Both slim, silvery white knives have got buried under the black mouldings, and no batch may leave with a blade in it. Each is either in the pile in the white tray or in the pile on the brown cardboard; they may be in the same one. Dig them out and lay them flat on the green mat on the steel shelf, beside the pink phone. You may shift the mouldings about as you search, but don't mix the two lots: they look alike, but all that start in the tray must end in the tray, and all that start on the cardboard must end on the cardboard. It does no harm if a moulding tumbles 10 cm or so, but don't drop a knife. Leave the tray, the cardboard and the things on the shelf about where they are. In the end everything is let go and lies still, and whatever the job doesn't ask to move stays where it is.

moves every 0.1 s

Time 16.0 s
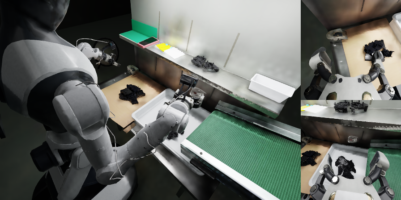C545 R550617379549525583585504448121e458643302 L437645505573558536546498411120e348636422

R495514503494500503500 L502500495496498505500
R490529506489500507500 L503499489492496511500
R491523506492500505500 L506494491495499507500
R491523506491500505500 L507494491495499507500e498492524
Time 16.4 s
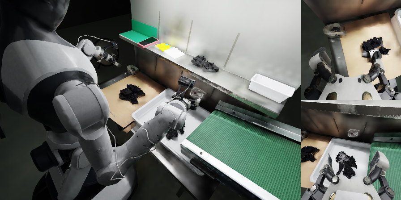C545 R547625381548538579585504447121e458643302 L437645502564569533550495414120e351635427

R489530507488500507500 L504498489492496511500e497489533
R491521506491499505500 L505496492495499508500
R491522506491499505500 L505496491495499508500
R490530506489500506500e510496492 L504498489492496512500e483467552
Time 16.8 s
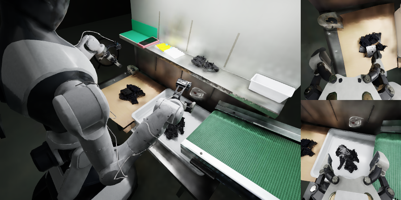C545 R544636383544554572584504446121e460642302 L439645497552581527555492417120e350630438

R492523506492500505500e510495489 L505496492495498508500e477465549
R491525505490499505500 L499499496496499511500
R489531506488500507500 L503500488491497512500
R491522506492500505500 L501497496496498509500
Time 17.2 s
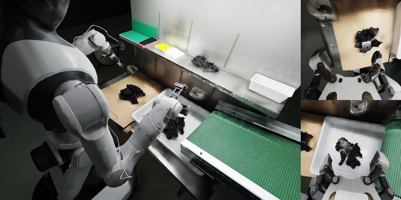C545 R540647385539567563584503445121e464641300 L440644493540590520559492420120e345613459

R491522507491499505500e518493492 L500498497496498510500
R490530507488500507500e525491492 L502499489492497512500e509448538
R492523505490499504500 L501496498496498509500
R492523505491499504500 L501496498496497509500
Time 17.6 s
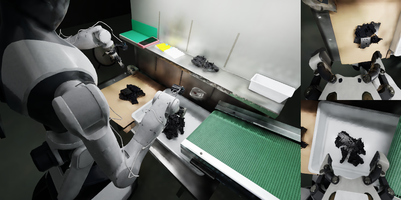C545 R536657387533578553584502445121e471639299 L441644489526596512563492423120e348597470

R490529506488500507500 L503499489492496512500
R491523506491500506500e522492499 L502496497496497509500
R497507505e520489488 L502495498496497509500
R502501499 L502497490492496512500
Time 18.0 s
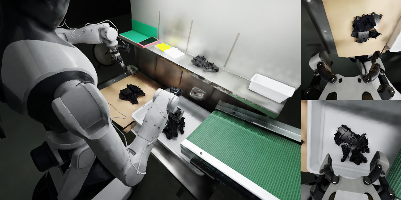C545 R534663389529584546583502445121e477636299 L442644483511599501568493427120e357584477

L505495491492496514500
Re511491489 L505495491491496514500
Re514489486 L506496491492495514500
R501501498 L507498489493494514500
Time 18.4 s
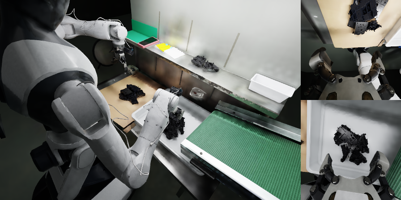C545 R534663389529584546583501445121e481634296 L444643477491599485573496432120e370570480

L512507490503494504500
Re512489488 L515515492513494494500
Re516485485 L513519485513496491500e495504501
R501500498 L513520484512497490500e505475498
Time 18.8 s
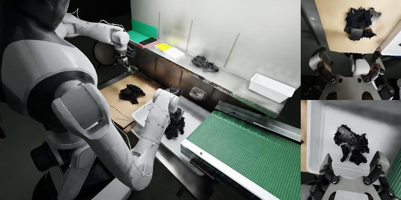C545 R534663389529584546583501445121e483631293 L451649472500600499579499439120e375566479

L512519487513497491500
L512518492517496491500e525455491
Re514486489 L505512497513497494500e519467491
Re516484488 L503513497512497495500e517482493
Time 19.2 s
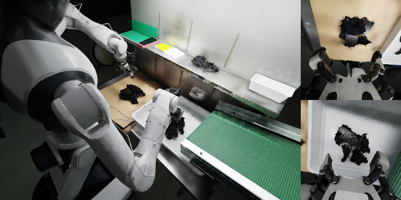C545 R534664389528584546583502445121e485629292 L456654469512598515582499443120e381554477

R502500499 L506512496511498494500
L506512492509499495500
L502509493504500498500e512497496
Re512487491 L502507494503500498500
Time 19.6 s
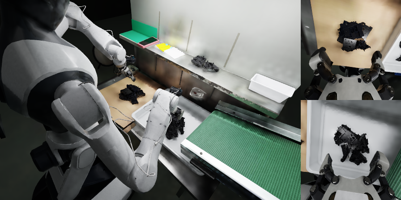C545 R534664389528584546583502445121e487628291 L458658467518595526583499445120e387553475

Re513485491 L505505498505499497500
R502500498 L503507494504499498500e512499496
L503506494503499497500e514493494
L503504497504500497500
